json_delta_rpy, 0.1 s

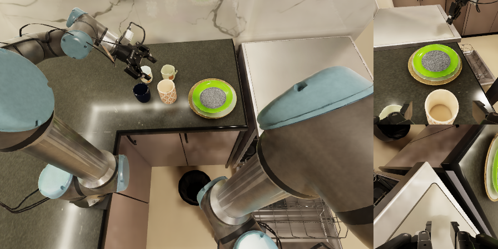R 518 -351 912, 41 50 -76, 30 71 63, 31. L 502 205 1045, 11 -69 -72, -99 -16 0, 87. Camera 33 -155 1662, 40 21 -89, 33 -94 -7

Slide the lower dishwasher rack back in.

{"right": {"position": {"x": -8.9, "y": -20.7, "z": -3.9}, "rotation": {"roll": -0.6, "pitch": -0.4, "yaw": -0.6}, "grip": 0.34}}
